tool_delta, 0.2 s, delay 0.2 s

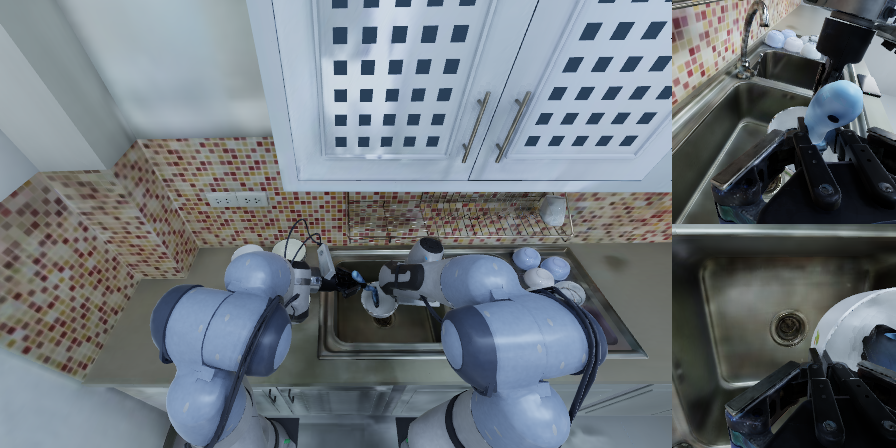R 213 977 539, -14 99 5, -99 -14 0, 6. L 73 885 553, 92 37 15, 23 -18 -96, 24. Camera 1077, -2 72 69, 100 2 0

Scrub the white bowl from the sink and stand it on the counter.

R500500500500500500494 L497501502501498497476
